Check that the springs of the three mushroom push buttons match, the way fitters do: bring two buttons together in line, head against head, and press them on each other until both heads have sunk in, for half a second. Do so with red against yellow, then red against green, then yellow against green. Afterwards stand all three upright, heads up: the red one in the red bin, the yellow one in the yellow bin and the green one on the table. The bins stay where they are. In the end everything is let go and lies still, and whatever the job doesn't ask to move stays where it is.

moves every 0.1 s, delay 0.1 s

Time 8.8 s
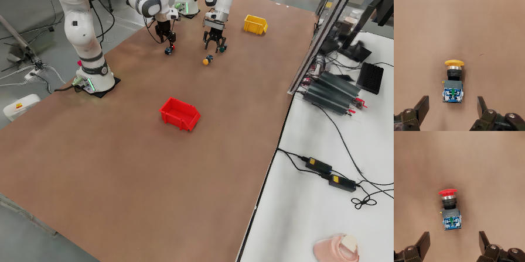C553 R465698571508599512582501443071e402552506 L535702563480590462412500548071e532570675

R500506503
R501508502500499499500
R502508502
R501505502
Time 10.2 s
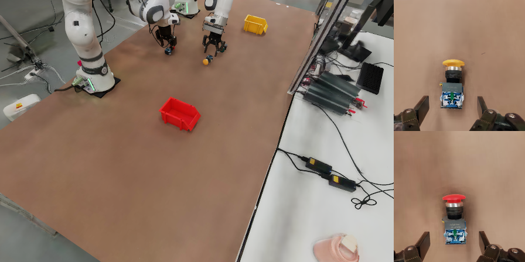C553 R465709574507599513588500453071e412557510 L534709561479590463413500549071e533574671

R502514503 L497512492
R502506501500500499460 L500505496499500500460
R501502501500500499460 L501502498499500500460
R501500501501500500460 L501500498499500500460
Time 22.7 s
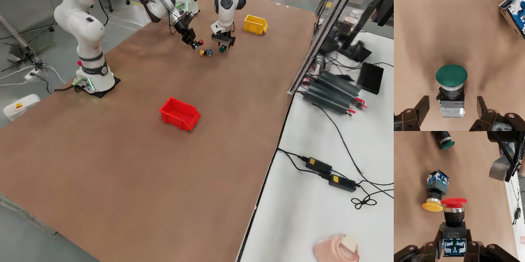C553 R511697568566557451535419453034e415573536 L562713598514594532408500540069e525575666

L500501500499500500460
L500500500500500500460
L500500500500500500460
L500501500500500500462
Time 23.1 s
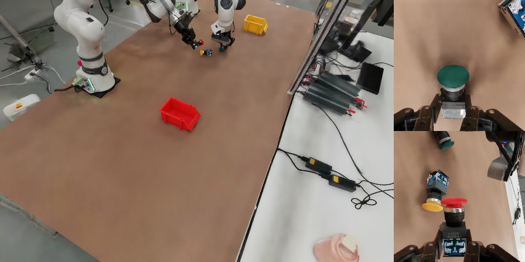C553 R511697568566557451535419453034e415573536 L562714598514594532408500540037e525575666

L500501500500500500463
L500501500500500500463
L500492500
L500484500
L496473501506504504490
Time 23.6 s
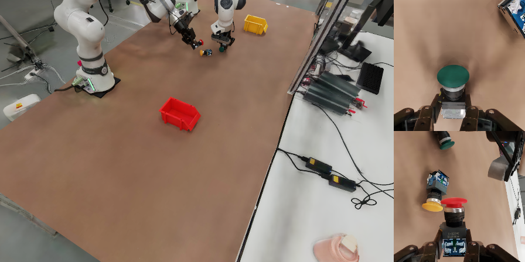C553 R511697568566557451535419453034e415573536 L562713598514594532408500540037e525574666

L490468502511508508490
L483475499514508510490
L479484498514508510490
L475491499514509511490
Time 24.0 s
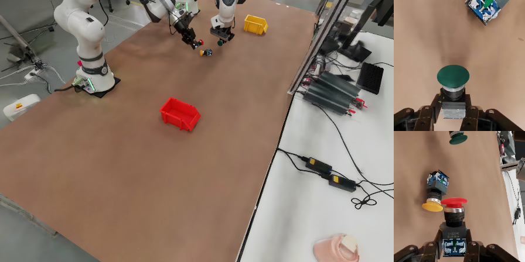C553 R511697568566557451535419453034e415573536 L557701599508589545414484549037e525574666

L475490498513509511490
L476486498513508512490
L476486499513508512490
L477489497512507512490
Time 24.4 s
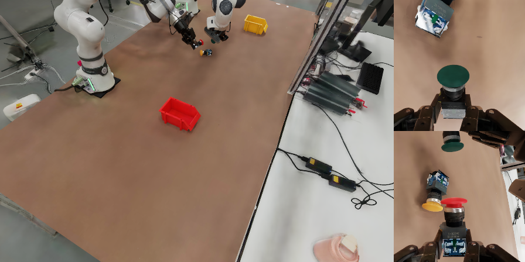C553 R511697568566557451535419453034e415573536 L547697599501580560426460554037e524583659

L479491497511506511490
L485492497508504508490
L489495495505502506490
L490497493504502505490
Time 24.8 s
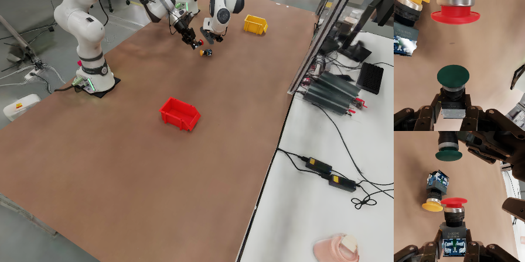C553 R511697568566557451535419453034e415573536 L540695599496571571437444553037e524592653

L491498493504502504490
L492499494503502503490
L493498495502501503490
L496496497502501503490
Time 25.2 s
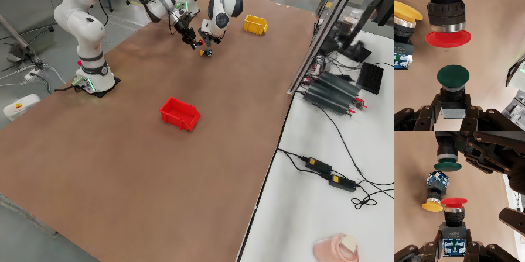C553 R511697568566557451535419453034e415573536 L536695596495567574441438552037e523599649

L495498496
L493500494
L494499495
L497498498
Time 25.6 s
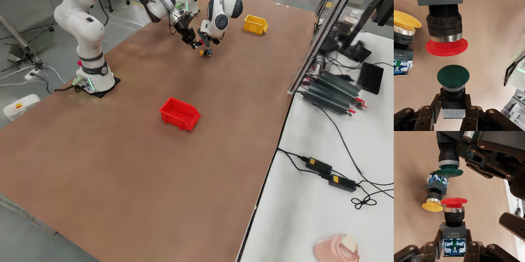C553 R511697568566557451535419453034e415573536 L535694595494566575443436552037e522602648

hold
hold
hold
hold
